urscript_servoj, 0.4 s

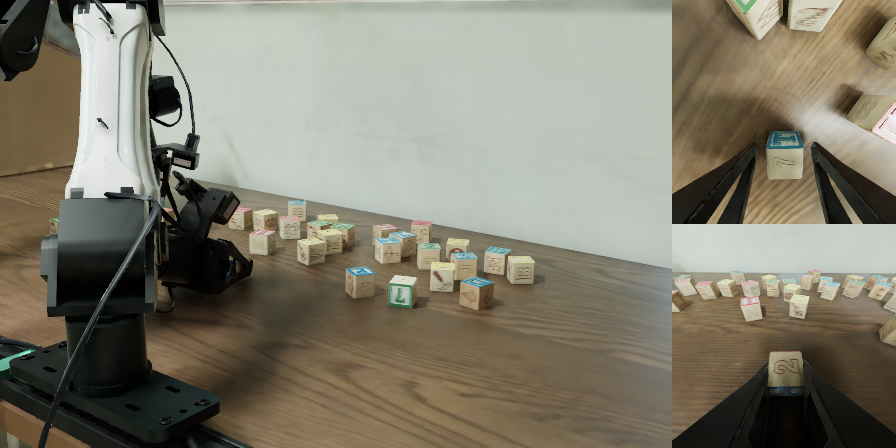R joints 46 126 29 70 43 19, 346 -56 18, 94 0 -35, 1 -100 1, 30. L joints 9 147 125 -64 11 63, 509 301 22, 10 -17 -98, -81 -58 2, 56. Camera -368 -766 341, 77 59 -25, 61 -79 1
servoj([0.8070, 2.2055, 0.4983, 1.2278, 0.7433, 0.3383]) # right
rq_move(181) # right
servoj([0.1587, 2.5587, 2.1894, -1.1232, 0.1936, 1.0999]) # left
rq_move(114) # left

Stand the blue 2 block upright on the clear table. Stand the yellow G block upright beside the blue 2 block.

servoj([0.8074, 2.1906, 0.4959, 1.2103, 0.7487, 0.3433]) # right
rq_move(104) # right
servoj([0.1587, 2.5587, 2.1867, -1.1231, 0.1937, 1.0999]) # left
rq_move(206) # left
